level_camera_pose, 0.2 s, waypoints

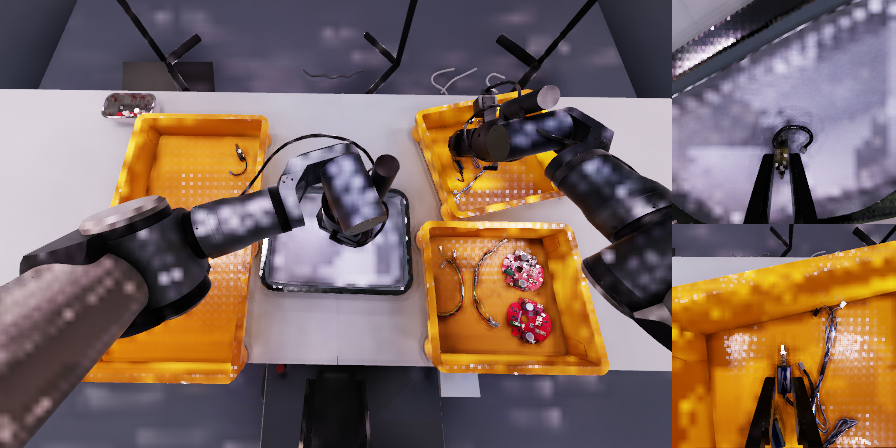R 338 574 388, 1 87 50, 100 0 -1, 15. L 18 576 154, -1 100 0, 90 1 -44, 12. Camera 602, 0 96 29, 100 0 0
R585643347501587550600500499015 L505644289499600500590501456012

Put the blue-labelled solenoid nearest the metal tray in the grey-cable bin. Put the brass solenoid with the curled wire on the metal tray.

R584645347501587550600500498000 L505646289499600500590501456000
